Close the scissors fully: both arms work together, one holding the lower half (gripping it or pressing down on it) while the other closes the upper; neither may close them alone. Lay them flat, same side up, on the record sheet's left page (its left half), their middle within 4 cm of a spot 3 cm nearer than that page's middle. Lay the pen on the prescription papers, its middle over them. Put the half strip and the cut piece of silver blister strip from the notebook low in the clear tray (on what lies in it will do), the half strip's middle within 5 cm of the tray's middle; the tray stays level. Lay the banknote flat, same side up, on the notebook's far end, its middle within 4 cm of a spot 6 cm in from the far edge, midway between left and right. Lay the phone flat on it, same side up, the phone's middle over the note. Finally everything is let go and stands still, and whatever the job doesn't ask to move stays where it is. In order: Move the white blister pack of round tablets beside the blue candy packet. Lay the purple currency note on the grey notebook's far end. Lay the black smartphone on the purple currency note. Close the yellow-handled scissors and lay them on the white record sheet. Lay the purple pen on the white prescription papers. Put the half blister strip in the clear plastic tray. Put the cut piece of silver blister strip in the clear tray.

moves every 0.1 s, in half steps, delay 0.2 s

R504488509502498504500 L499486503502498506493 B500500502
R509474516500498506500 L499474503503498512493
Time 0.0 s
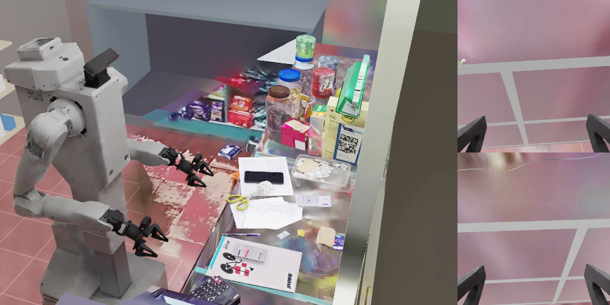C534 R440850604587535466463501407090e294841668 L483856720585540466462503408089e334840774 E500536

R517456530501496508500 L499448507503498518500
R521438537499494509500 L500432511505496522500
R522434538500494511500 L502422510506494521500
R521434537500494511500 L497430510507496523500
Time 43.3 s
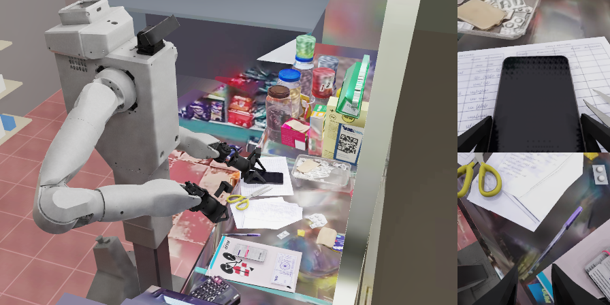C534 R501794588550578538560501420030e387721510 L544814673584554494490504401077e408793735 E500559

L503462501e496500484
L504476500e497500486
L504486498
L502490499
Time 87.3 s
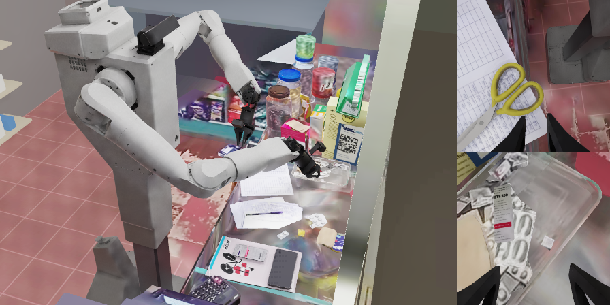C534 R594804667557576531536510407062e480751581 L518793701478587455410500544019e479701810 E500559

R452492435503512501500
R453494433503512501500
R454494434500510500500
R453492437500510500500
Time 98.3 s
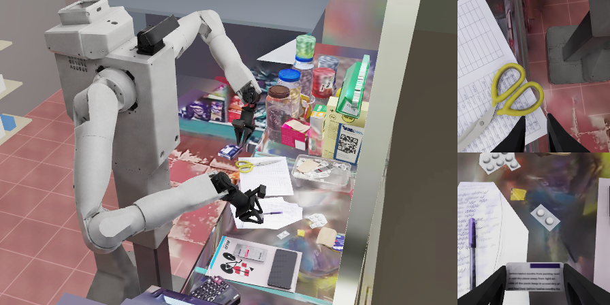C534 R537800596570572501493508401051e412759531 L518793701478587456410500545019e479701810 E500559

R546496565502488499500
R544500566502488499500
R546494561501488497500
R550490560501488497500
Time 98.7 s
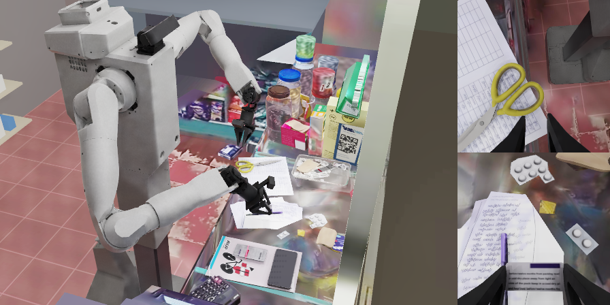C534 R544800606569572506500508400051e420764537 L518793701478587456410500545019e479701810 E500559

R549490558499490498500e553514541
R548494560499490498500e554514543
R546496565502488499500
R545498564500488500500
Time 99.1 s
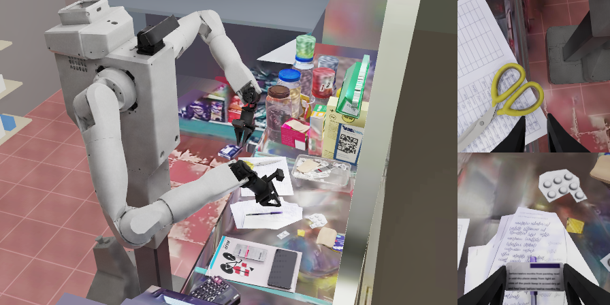C534 R553799617569571511508508401051e431766543 L518793701478587456410500545019e479701810 E500559

R549492558499488498500
R550490560499488498500
R548494560499488498500
R546496561499488498500
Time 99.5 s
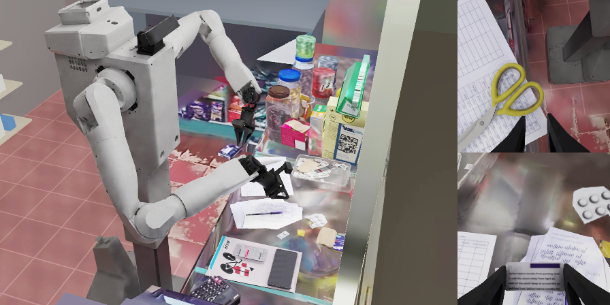C534 R563800630567572518517509402051e442767552 L518793701478587456410500545019e479701810 E500559

R546498561499488498500
R546496559499490498500
R547496558500490500500e561474533
R547498563500488500500e561470533
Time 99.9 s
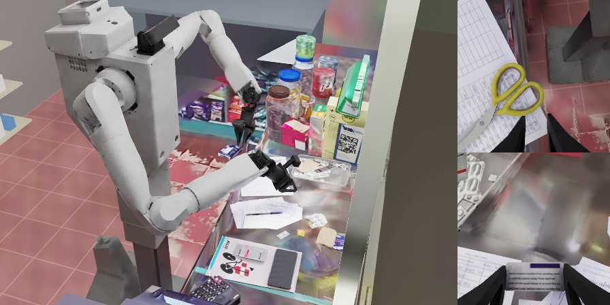C534 R571801642566571523525508403051e452766559 L518793701478587456410500545019e479701810 E500559

R550492560501488497500
R553488556500490496500
R547496558499490498500
R545500564499488498500
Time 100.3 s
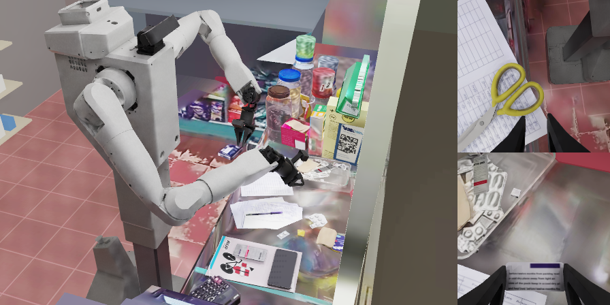C534 R580801653564572529533509406051e463762566 L518793701478587456410500545019e479701810 E500559

R545498564499488498500
R548494560499488498500
R550494560499490498500
R548494560499490498500
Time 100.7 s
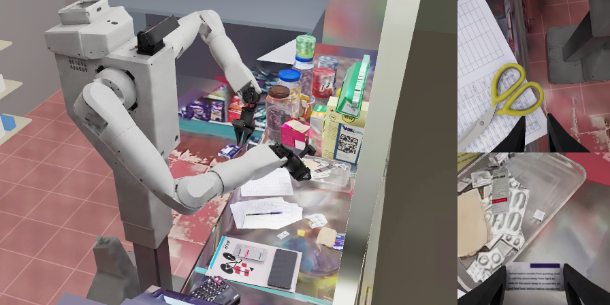C534 R588803664560572534541509409051e472758576 L518793701478587456410500545019e479701810 E500559

R530494542501494497500e532472532
R525498535501494497500
R527504530499492498500
R533504528499494498500
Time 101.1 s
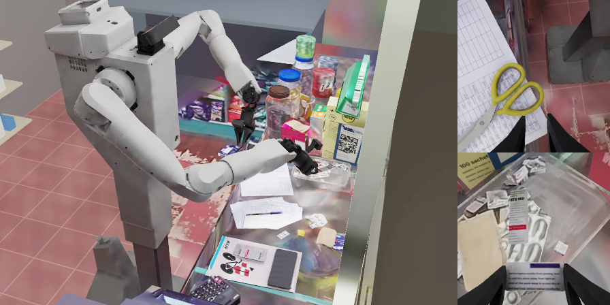C534 R594803674559571538546509412051e479754585 L518793701478587455410500544019e479701810 E500559

R519508525
R506516515
R500520506
R500518504
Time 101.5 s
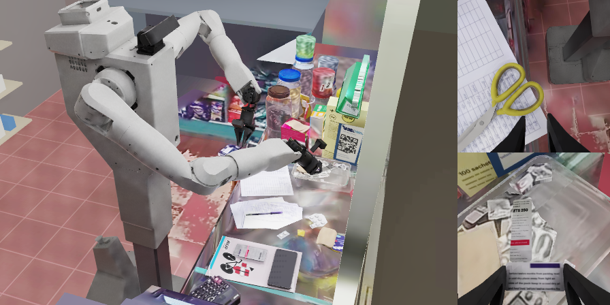C534 R598805678558571540548509413051e482752589 L518793701478587455410500544019e479701810 E500559

R502518499
R503508501
R501508502
R500512504
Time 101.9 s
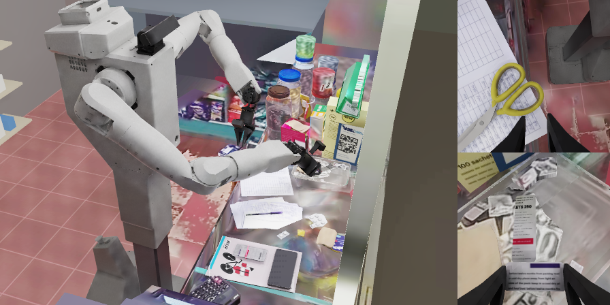C534 R598809677558571539548509413051e482753590 L518793701478587455410500544019e479701810 E500559

R500514504
R499510503500500500514
R501502502499500498511
R502498504499500498506
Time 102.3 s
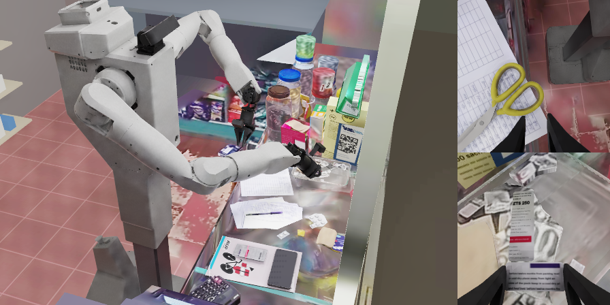C534 R598811677558571539548509413053e481753591 L518793701478587455410500544019e479701810 E500559

R502498504
hold
hold
hold
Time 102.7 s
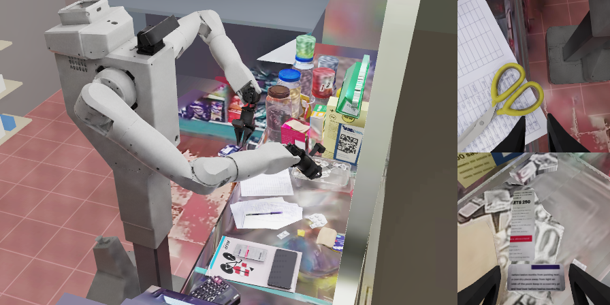C534 R598811678558571539548509413062e481753591 L518793701478587455410500544019e479701810 E500559

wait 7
R498484501
R498472501
R490456491
R479442491
R470440480
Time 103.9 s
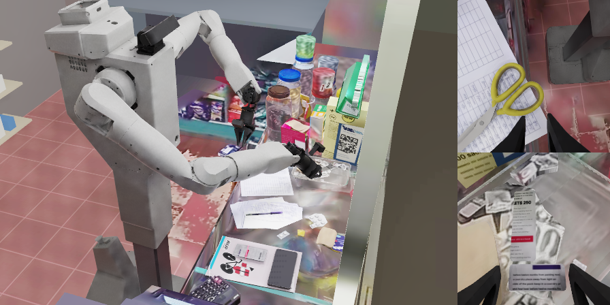C534 R597809679558571539548508413062e481753589 L518793701478587455410500544019e479701810 E500559

R463446474
R458452476
R458454476
R457456479
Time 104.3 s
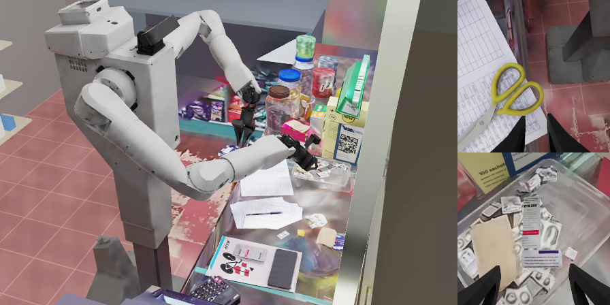C534 R591797675559571538548507413062e478753581 L518793701478587455410500544019e479701810 E500559

R458456481e488480449
R467464483e497474456
R481468484
R495476489
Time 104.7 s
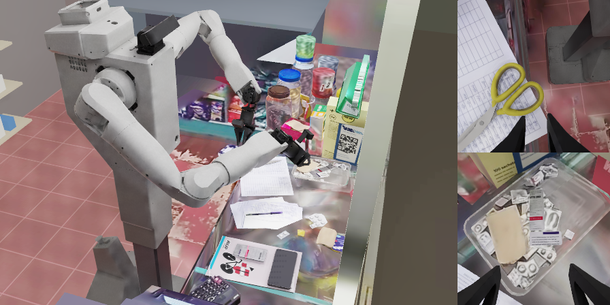C534 R583792673558572539548509413062e476753574 L518793701478587455410500544019e479701810 E500559

R498488494
R497494499
R498494501
R499496498
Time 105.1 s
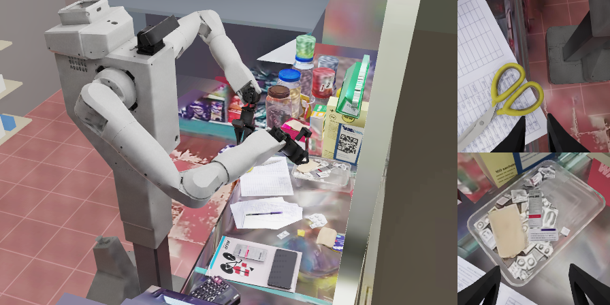C534 R582788671559571539548508413062e475750570 L518793701478587455410500544019e479701810 E500559

R499496498
R499494498
R500496500
R500496500
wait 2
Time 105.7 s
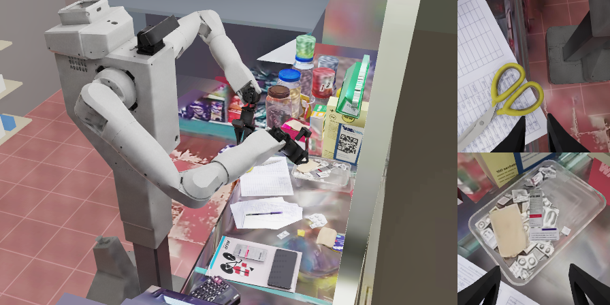C534 R581788671559571539548508413062e475750570 L518793701478587455410500544019e479701810 E500559

hold
hold
hold
hold
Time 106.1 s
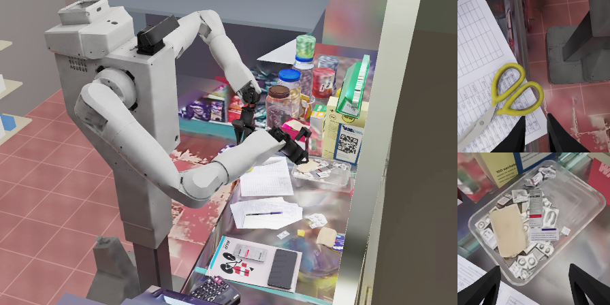C534 R581788671559571539548508413062e475750570 L518793701478587455410500544019e479701810 E500559

hold
hold
hold
hold
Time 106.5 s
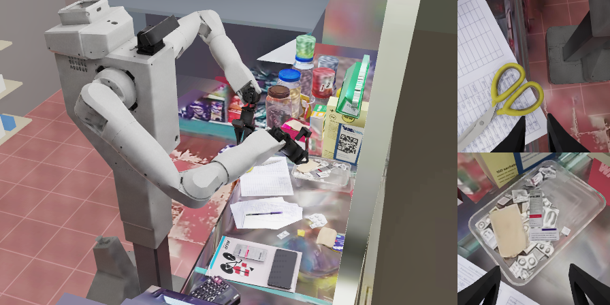C534 R581788671559571539548508413062e475750570 L518793701478587455410500544019e479701810 E500559

done
